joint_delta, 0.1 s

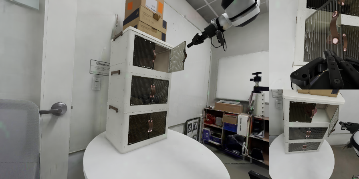R joints 8 -29 -27 -122 32 145 -54, 565 -173 758, 86 19 -47, -22 97 -1, 0. Camera 148 564 442, 82 -57 -2, -57 -82 7

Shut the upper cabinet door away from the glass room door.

R522543504531520512506500
